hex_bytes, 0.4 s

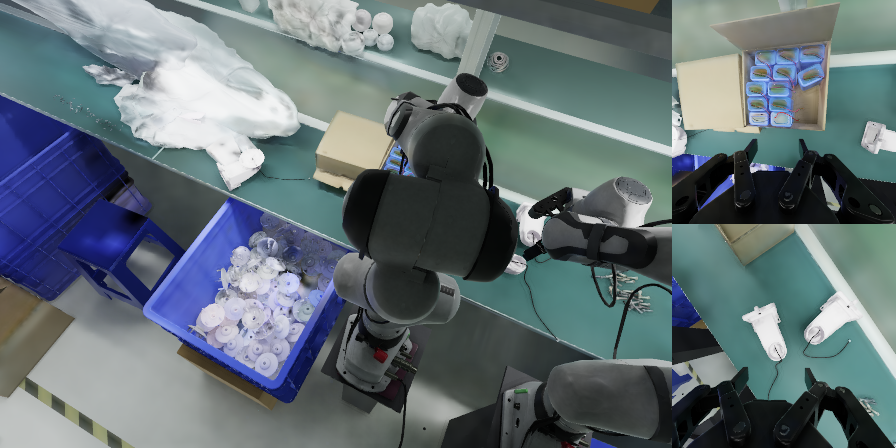R 551 969 497, -6 99 14, 88 -2 47, 88. L 233 887 716, -11 98 17, 88 18 -43, 70. Camera 1528, 0 86 51, 100 0 0

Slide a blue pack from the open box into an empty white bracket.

8E376299E85A7B75D400085880899186471E81E382
